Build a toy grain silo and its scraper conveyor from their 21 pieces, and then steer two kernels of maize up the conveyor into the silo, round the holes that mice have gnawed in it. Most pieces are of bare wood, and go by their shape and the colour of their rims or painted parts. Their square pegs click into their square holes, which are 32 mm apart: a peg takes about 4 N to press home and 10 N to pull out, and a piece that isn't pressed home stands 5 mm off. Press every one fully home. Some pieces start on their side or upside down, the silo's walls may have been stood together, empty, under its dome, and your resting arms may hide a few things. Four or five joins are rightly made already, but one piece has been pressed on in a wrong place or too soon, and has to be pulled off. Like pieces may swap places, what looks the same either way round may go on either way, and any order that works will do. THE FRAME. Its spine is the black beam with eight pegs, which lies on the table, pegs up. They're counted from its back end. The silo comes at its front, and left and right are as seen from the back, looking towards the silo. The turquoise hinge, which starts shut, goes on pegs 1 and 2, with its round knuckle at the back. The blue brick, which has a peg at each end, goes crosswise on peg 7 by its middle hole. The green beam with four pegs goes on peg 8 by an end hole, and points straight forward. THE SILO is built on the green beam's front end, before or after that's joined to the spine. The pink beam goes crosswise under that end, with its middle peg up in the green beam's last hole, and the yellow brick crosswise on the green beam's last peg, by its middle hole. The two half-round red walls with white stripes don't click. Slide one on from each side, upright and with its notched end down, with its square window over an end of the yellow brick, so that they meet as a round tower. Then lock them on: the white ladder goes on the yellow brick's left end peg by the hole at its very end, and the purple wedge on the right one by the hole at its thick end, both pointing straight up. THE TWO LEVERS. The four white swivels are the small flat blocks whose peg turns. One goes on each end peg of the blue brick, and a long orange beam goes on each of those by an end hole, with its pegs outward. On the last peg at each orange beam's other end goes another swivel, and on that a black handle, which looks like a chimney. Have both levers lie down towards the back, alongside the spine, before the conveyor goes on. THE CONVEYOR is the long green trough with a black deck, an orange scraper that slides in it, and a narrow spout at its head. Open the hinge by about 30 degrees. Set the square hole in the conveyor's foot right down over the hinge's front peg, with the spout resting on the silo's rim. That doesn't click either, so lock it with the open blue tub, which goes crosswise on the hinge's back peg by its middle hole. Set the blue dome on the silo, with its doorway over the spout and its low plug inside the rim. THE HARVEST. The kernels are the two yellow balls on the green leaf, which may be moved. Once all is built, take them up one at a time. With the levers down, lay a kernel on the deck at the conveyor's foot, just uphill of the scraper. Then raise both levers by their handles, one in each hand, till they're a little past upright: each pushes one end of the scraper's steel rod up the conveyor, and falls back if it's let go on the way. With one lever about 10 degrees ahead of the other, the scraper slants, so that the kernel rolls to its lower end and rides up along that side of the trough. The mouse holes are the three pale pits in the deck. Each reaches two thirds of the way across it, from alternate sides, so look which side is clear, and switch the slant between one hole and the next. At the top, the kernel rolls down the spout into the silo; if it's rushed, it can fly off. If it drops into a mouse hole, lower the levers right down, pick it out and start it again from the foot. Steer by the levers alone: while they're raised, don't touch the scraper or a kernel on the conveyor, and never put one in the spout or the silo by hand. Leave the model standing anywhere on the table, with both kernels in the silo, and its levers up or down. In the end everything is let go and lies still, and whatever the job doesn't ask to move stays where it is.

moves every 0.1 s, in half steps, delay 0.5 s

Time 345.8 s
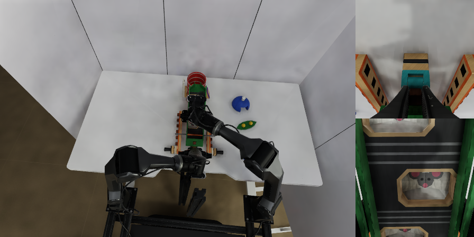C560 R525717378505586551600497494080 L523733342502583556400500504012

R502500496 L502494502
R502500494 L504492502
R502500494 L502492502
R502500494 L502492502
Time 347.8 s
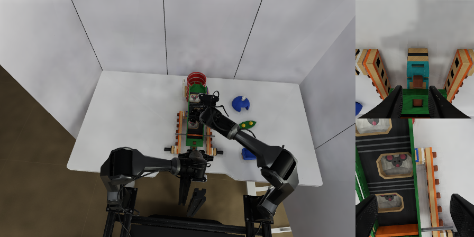C560 R540703367506588547598504480076 L524726337503583556400500505026

R618582412470610532500
R602584407472612532500
R567576425480590527500
R540566447487568521500
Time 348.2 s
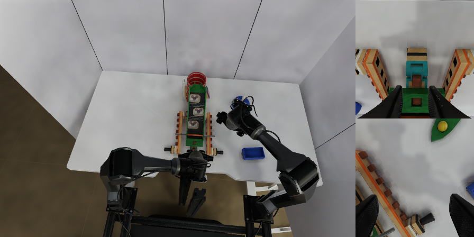C560 R572714357513597521569506428076 L523726336502583556400500504026

R514540477497538512500
R504518496500518506500
R498504504502508504500
R498502506
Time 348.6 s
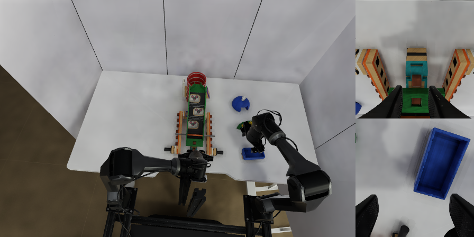C560 R589727343505600499518498402076 L523726336502583556400500504026

R496502504
R496502506
R496502504
hold
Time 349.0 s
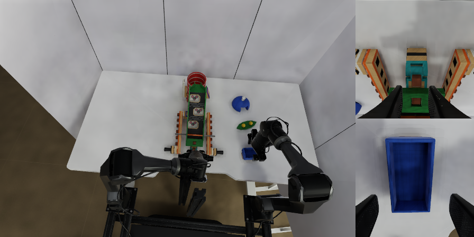C560 R591730341502600497508497400076 L523726336502583556400500504026

hold
hold
hold
hold
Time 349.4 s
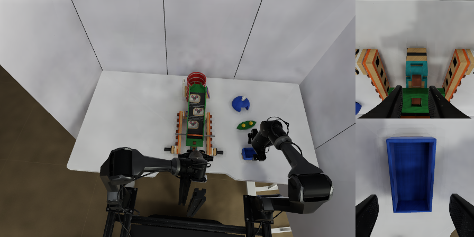C560 R591730341501600498507498400076 L523726336502583556400500504026

R502518500 L493484484498494496500
R502534500 L484470467498488494500
R502546502500498500500 L442468442490462477500
R500550502 L405474426485438461500
R500542502 L369490429475426456500
R500532502 L356500426469432454500
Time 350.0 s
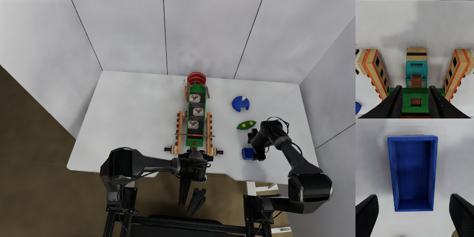C560 R591730341501600498506498400076 L523725336502583556400500504026

R502520502 L384484422460466451500
R500500500500500500500 L500500500500500500500
R500500500 L500500500500500500500
L519506513507506508500
